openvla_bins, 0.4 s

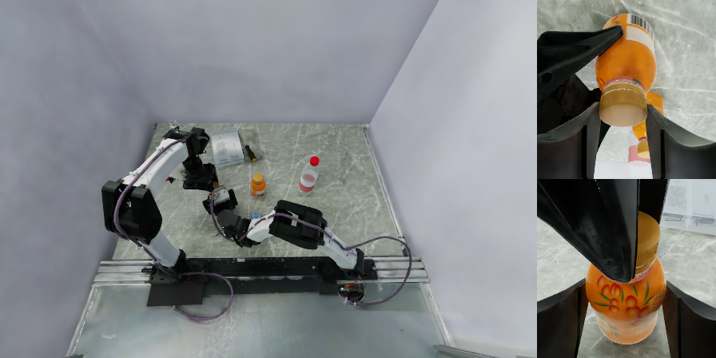R -204 61 872, -43 -75 49, 90 -38 21, 62. L -208 26 822, 2 57 82, -7 -82 57, 39. Camera 855, 2 -52 -85

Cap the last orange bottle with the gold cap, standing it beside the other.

128 128 128 129 129 128 132 128 129 128 128 160 177 65
